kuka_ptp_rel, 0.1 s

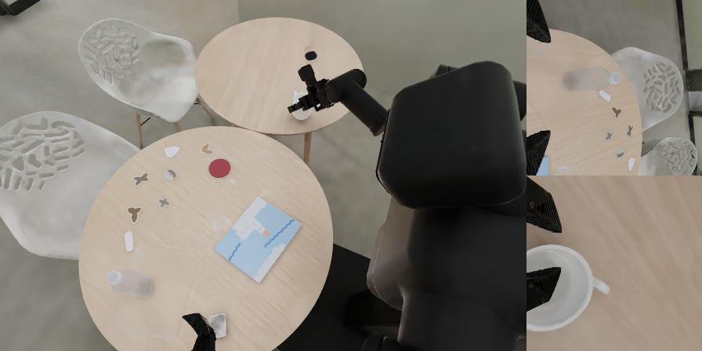R joints -2 -23 -30 -84 -26 56 -5, 415 -615 82, 52 -34 -79, -55 -84 0, 43. L joints 21 13 29 -154 -6 73 -49, 379 328 318, 78 -22 -59, -28 -96 -1, 95. Camera 191 231 969, 20 -45 -87, -91 -41 0

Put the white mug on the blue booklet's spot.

R: PTP_REL {A1 -0.31, A2 -0.10, A3 0.26, A4 0.90, A5 0.23, A6 -0.64, A7 0.19}
R: GRIP(42.2)
